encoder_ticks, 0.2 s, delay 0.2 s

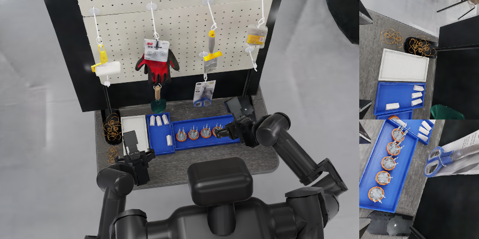R joints -23 -33 29 -105 -67 65 -34, 499 -157 165, 57 19 -80, 33 -94 2, 107. L joints 4 21 -5 -124 68 64 60, 424 221 172, 64 8 -77, 13 -99 0, 107. Camera -262 144 1761, 45 -6 -89, -14 -99 0
1785,1678,2376,848,1290,2786,1665,107,2090,2293,1992,633,2827,2775,2730,107

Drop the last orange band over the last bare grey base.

1834,1714,2328,795,1274,2808,1597,107,2090,2293,1992,633,2827,2775,2730,107
